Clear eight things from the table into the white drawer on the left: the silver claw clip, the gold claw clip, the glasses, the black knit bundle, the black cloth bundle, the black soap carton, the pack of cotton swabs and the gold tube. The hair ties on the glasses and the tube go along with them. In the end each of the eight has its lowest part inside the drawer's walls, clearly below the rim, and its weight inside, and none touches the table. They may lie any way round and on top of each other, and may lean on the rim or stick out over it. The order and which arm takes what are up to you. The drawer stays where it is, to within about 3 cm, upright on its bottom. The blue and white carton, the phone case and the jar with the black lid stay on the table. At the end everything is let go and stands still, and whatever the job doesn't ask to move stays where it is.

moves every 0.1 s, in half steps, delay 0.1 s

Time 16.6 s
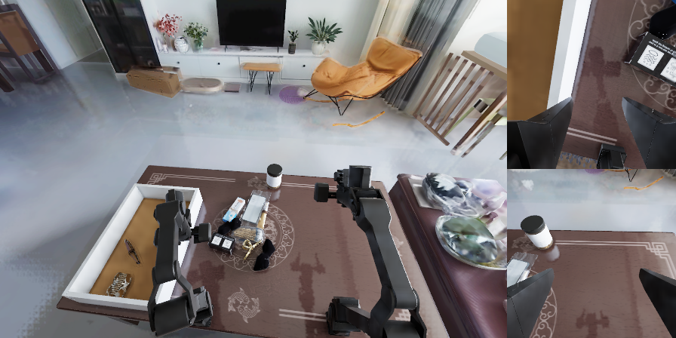C546 R571649372505563577600502493086 L437688339493599509599506511054

L643500496510542498500
L644504494509540495507
L643506496507540494500
L641512495505536494506
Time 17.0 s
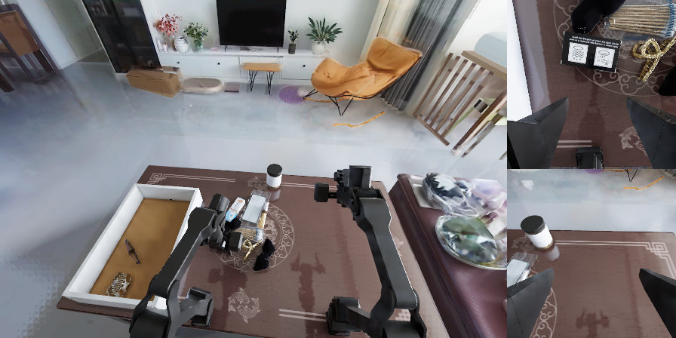C546 R571649372505563577600502493086 L469689337499599517597504478064

L641514495505534494500
L639522494503530493500
L639530496503526493500
L605536496503518495500
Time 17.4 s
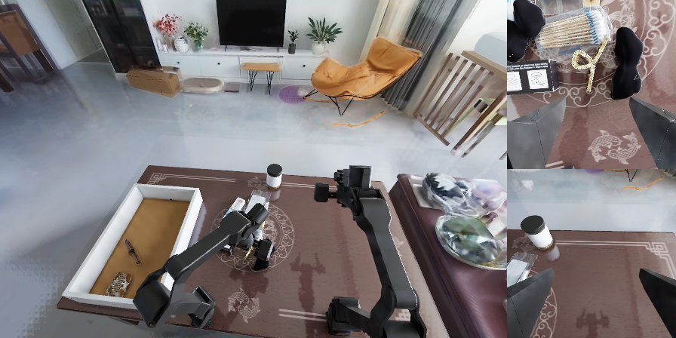C546 R571649372505563577600502493086 L493692336506598519591502460067

L576536498502512496500
L535522501
L512510499
hold
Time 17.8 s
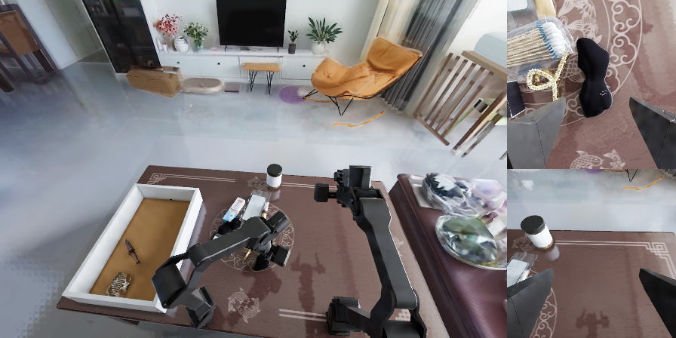C546 R571649372505563577600502493086 L506698336509598519588501453067

hold
hold
L508524512
L516550523500498500500
L514570522
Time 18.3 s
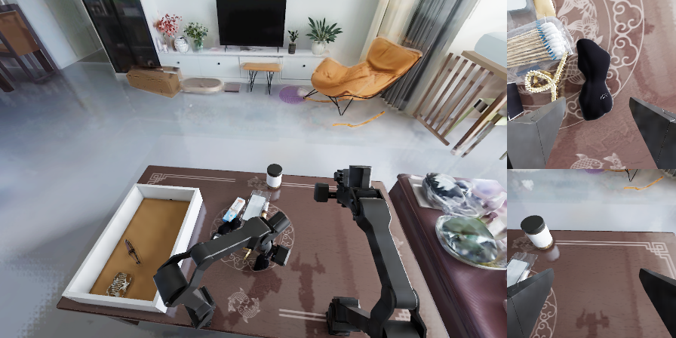C546 R571649372505563577600502493086 L507701337509598519589501454067

L511576514
L506566507
L504552506
L502536505500500500487
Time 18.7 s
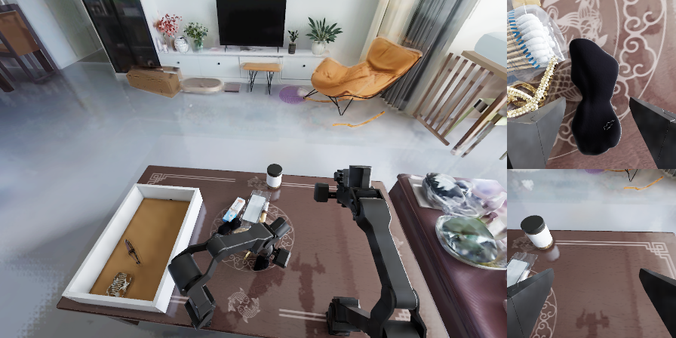C546 R571649372505563577600502493086 L508716340509598519589501454067

L501528503500500500487
L502512501500500500460
L500504500500500500460
L500500500500500500460
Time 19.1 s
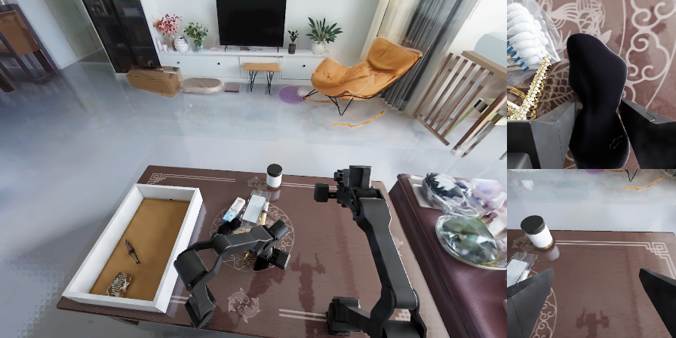C546 R571649372505563577600502493086 L508719340509598519589501454036

L500500500500500500473
L501500498500500500474
L500500500500500500474
L498482499
L498466499
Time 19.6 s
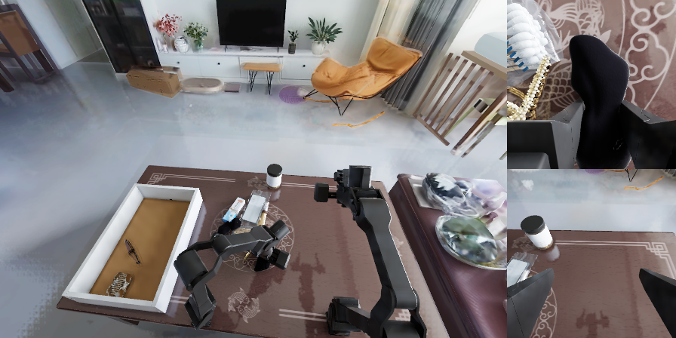C546 R571649372505563577600502493086 L508719340509598519589501454028

L484440501
L471426502500498500490
L459436503
L454456503498498504490
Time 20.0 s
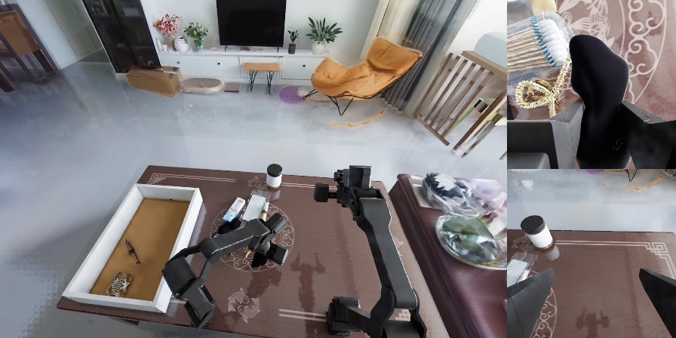C546 R571649372505563577600502493086 L504708340508598519590501455028

L474478503
L493492501
hold
hold
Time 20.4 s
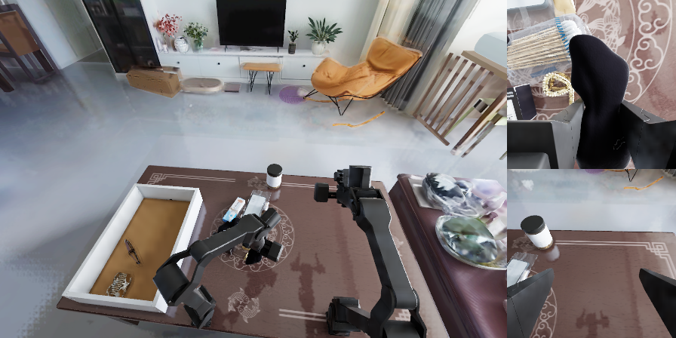C546 R571649372505563577600502493086 L500703341507598519589502455028

hold
L473486501
L446472503498496499490
L402460501497494503490
L374458497494492504490
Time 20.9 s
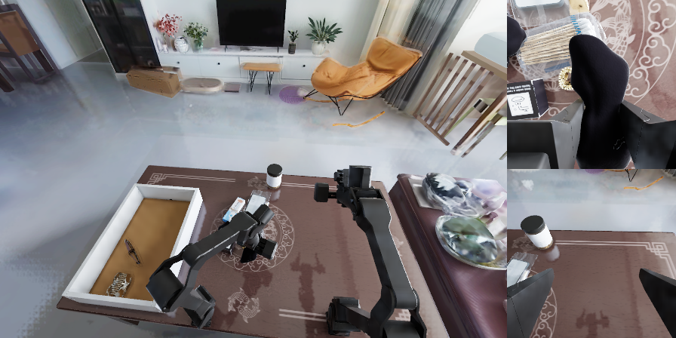C546 R571649372505563577600502493086 L490699342507598518591501459028

L359460494496490505490
L359466490496488505490
L358472483497486503490
L358474478495486502490
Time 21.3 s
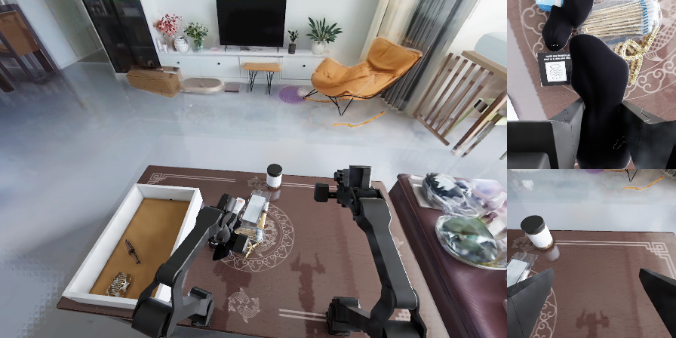C546 R571649372505563577600502493086 L462691340503599515594502466027

L359478472497484501490
L359480468500484500490
L359486461500486500490
L360488460502486501490
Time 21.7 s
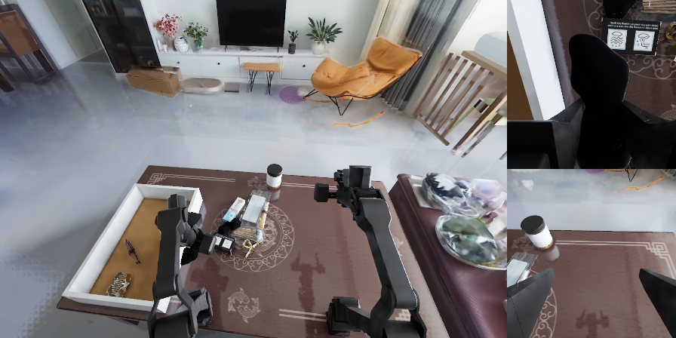C546 R571649372505563577600502493086 L433687334503599514597501477027

L363498452502486501490
L366506447504488502490
L369524444504492502490
L372536443505492503490
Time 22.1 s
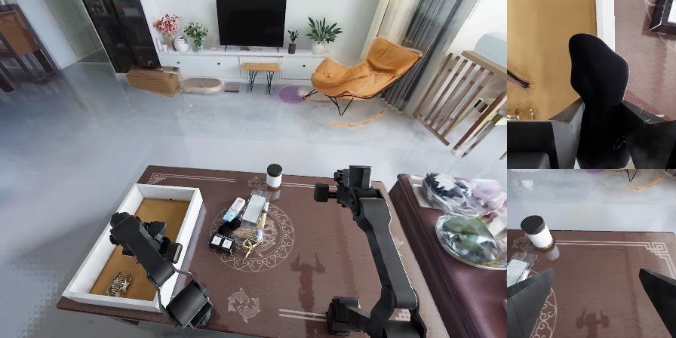C546 R571649372505563577600502493086 L406689325502599517599501485027

L397566450504494502490
L421588461504494502490
L456596480
L478586490503498499490
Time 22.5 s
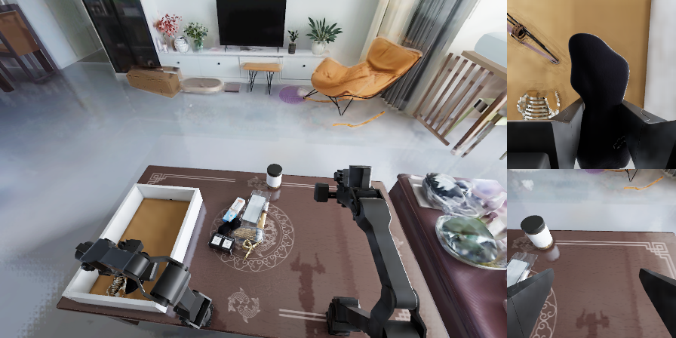C546 R571649372505563577600502493086 L390704317500598520599502490027

L493568497
L496552498
L497538501
L499528502
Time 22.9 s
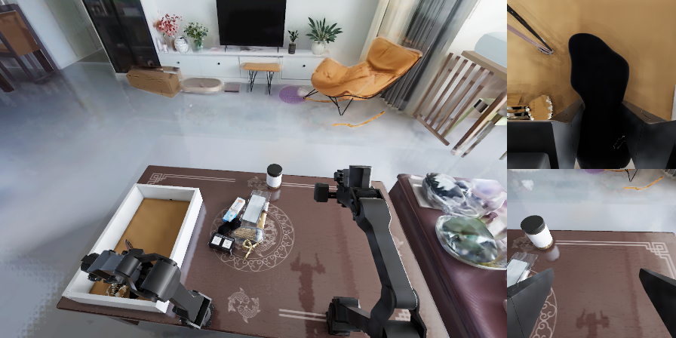C546 R571649372505563577600502493086 L390715316501598521600501490027

L500518500500500500526
L500508500500500500526
L500502500500502500524
hold
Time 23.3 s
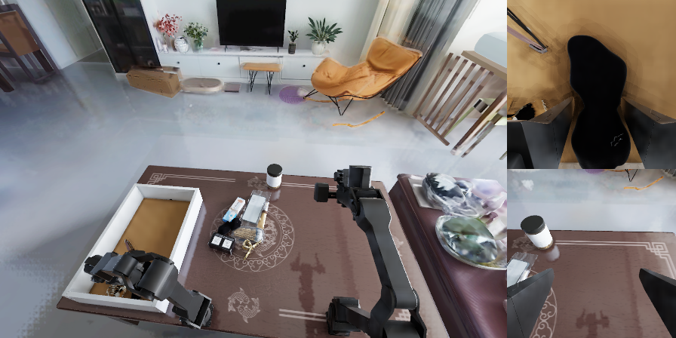C546 R571649372505563577600502493086 L390718316501598521600501490054

hold
hold
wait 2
L504480502
L504460502
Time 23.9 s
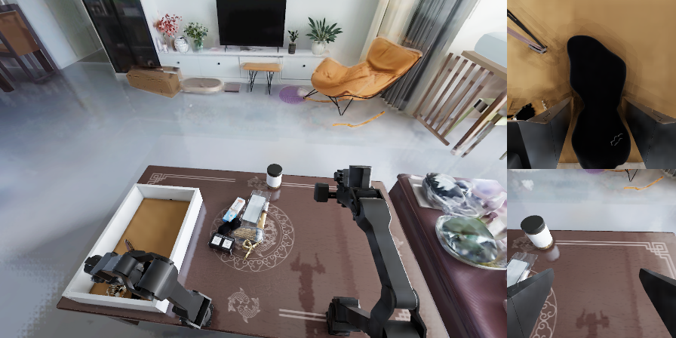C546 R571649372505563577600502493086 L389717316500598521599502489051

L516422508
L530394512501498498500
L559390530501500498500
L584400539499504497500
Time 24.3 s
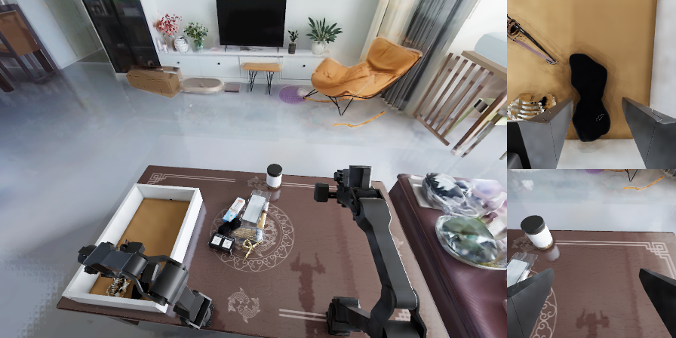C546 R571649372505563577600502493086 L396699319502598521599500489051

L605430549497516501500
L620452551497522503500
L628480552498528504507
L630492551499532506507
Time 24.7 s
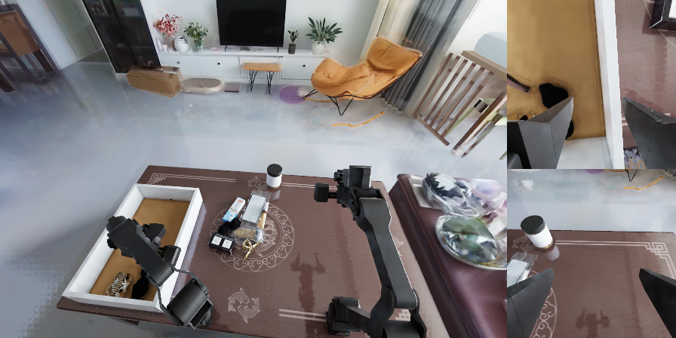C546 R571649372505563577600502493086 L415688328503598518597501478053

L634508549501532503508
L636514545500528500500
L634520540501526498509
L634522538503526497506
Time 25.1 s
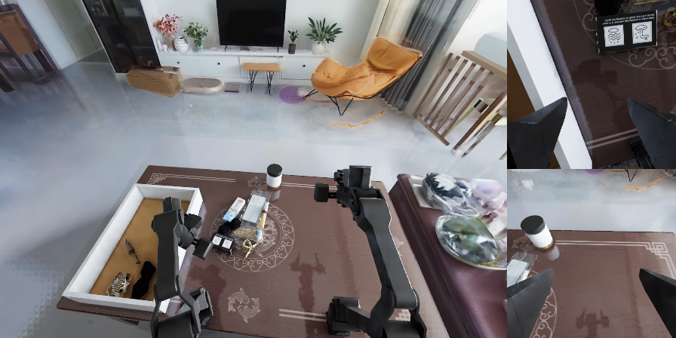C546 R571649372505563577600502493086 L446690338506598517589502455066

L634526533504524495507
L638528531502522496500
L638528526502520496500
L636526525503518495500
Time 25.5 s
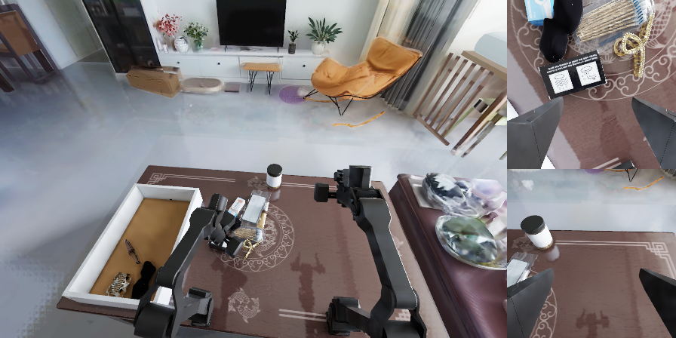C546 R571649372505563577600502493086 L473696344510598517581502441072

L611516518502512496500
L585506513502508496500
L543502507
L514500502
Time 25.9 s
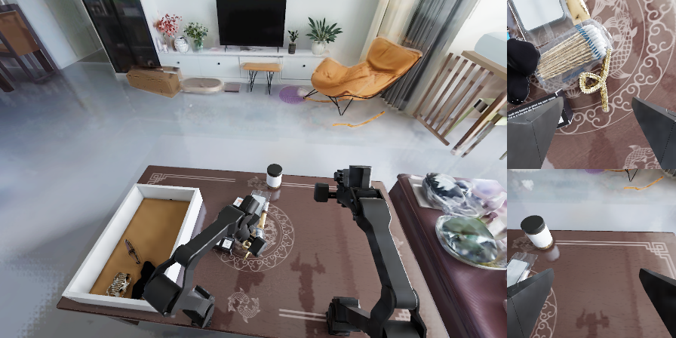C546 R571649372505563577600502493086 L490698346513598517577501436072

hold
hold
L501518512486504511494
L503536523474506523494
L502564521477506522500
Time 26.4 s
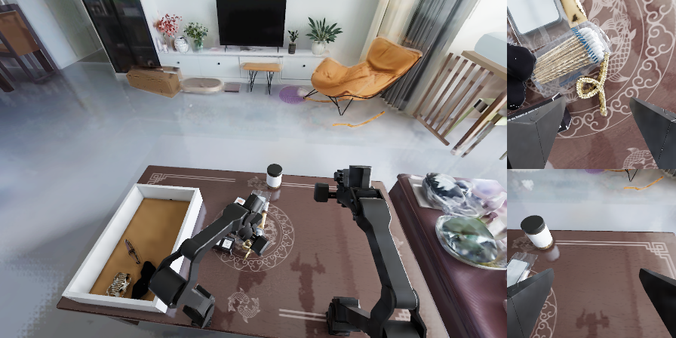C546 R571649372505563577600502493086 L490700348509599511576501435066

L501584512484504515500
L501576503490502507500
L501558503
L502540501500500500487
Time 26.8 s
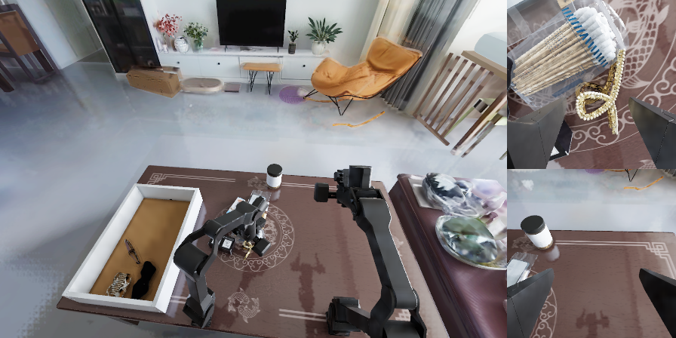C546 R571649372505563577600502493086 L490715350499600501574501433065

L500532500500502500487
L500516500500500500460
L499506497500500500460
L498492504503498499460
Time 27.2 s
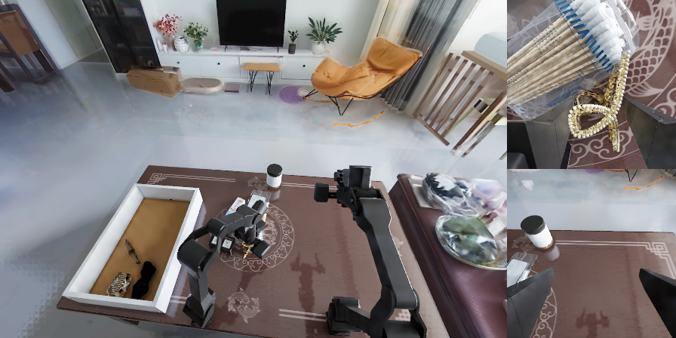C546 R571649372505563577600502493086 L490719350499600501574501432046

L499496502500500500460
L498498499500500500460
hold
L498474499
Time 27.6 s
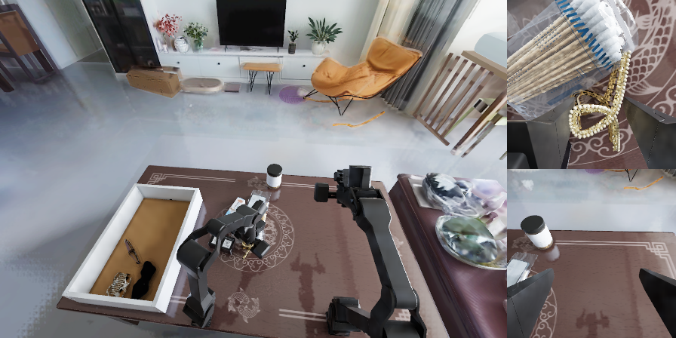C546 R571649372505563577600502493086 L490719350499600501574501433046

L497444501
L483424503500488500490
L467420505500476500490
L476450504500482500490
